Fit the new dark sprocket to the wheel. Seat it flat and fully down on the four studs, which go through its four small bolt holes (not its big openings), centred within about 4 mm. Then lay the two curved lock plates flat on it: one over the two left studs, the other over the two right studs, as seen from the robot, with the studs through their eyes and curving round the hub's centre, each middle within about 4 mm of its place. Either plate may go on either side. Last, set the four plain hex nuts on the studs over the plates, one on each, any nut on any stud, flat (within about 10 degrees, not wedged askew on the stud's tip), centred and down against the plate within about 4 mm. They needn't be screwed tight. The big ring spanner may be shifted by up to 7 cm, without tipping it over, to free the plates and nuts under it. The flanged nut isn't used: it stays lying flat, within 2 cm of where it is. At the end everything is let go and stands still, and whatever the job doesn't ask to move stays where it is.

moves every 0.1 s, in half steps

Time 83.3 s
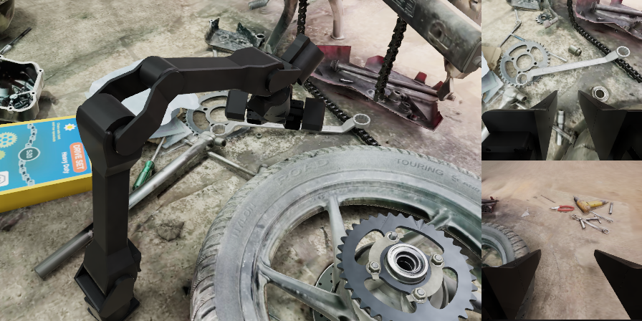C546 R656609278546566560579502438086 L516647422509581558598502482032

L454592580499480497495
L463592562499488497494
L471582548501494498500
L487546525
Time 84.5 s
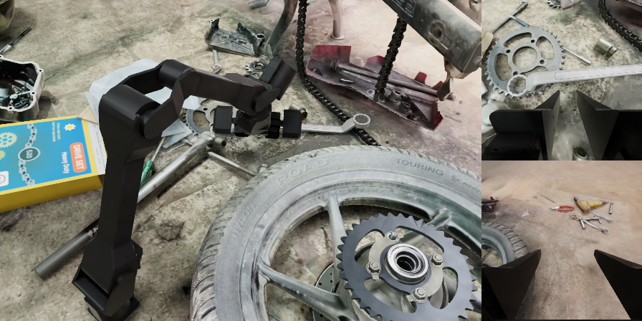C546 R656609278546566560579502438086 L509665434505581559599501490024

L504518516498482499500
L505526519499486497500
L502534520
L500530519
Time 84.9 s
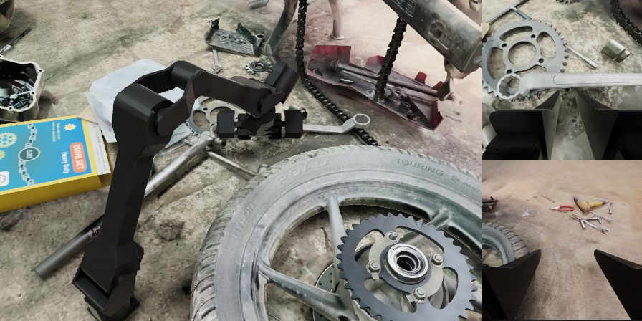C546 R656609278546566560579502438086 L509670438501581559600499499024

L501528514
L504518509
L501512505
L501504503502500501495
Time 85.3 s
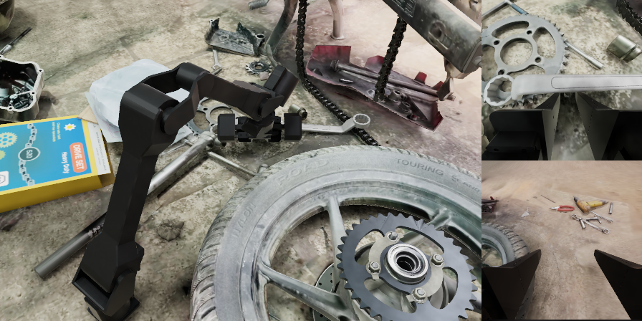C546 R656609278546566560579502438086 L510674440501581559600499499022

L502504501500500500495
L500504500499500502492
L500504500499500502492
L500502500500502500494
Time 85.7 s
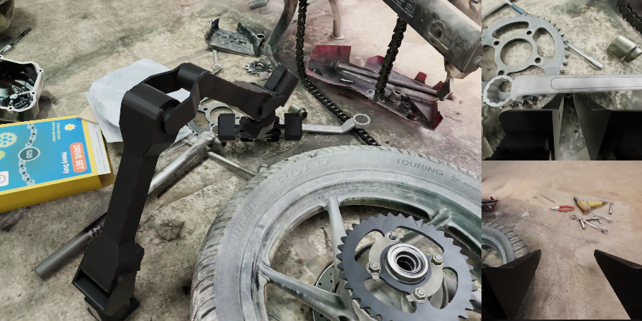C546 R656609278546566560579502438086 L510674440501581559600500499014

L500502500500502500494
L500502500500500500495
L500502500500500500495
L498502499500500500506
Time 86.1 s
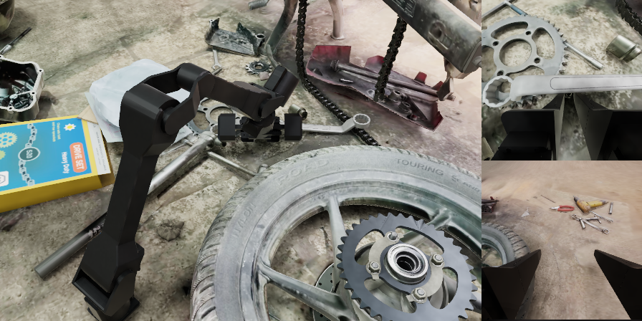C546 R656609278546566560579502438086 L510674440501581559600500498012

hold
L501500482
L503496464
L504490470
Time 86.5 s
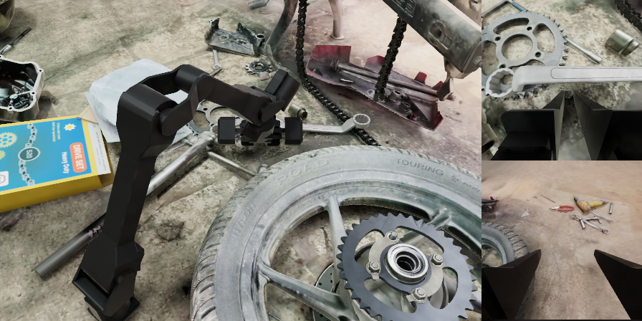C546 R656609278546566560579502438086 L510674436501581559600500498012

L504484486
L508454484497502501500
L515428467495504501500
L526400450495508501500
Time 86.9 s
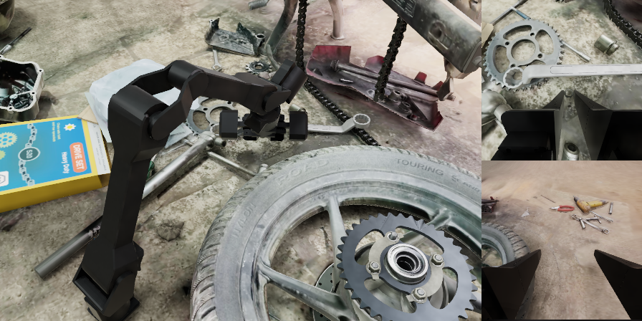C546 R656609278546566560579502438086 L512664431501583556600501496012

L531390442495512501500
L539398425495524501500
L545410410497536501500
L551428397501548498500
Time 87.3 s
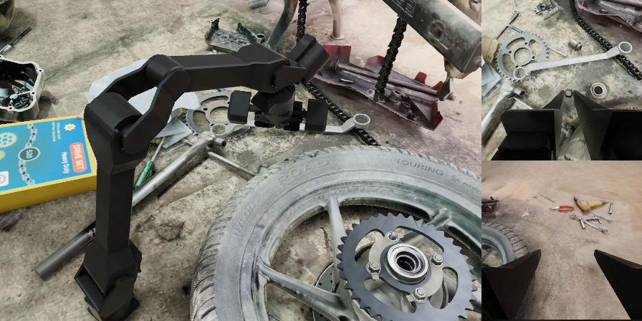C546 R656609278546566560579502438086 L520645415511584553597502478012

L554438392503554495500
L554448388503558495500
L555446386503560495500
L554446388504558498500
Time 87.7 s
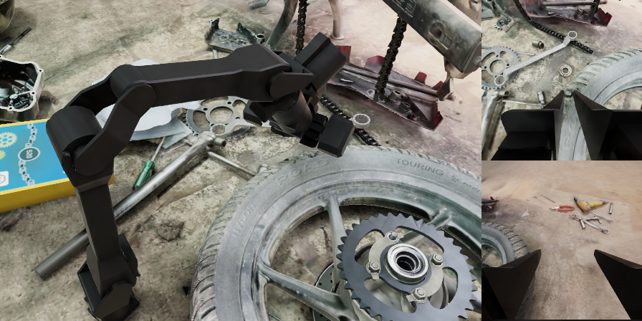C546 R656609278546566560579502438086 L530634393533583545581499442012

L554446388504558498500
L552448387503558495500
L554452385503558495500
L556464382502554497500
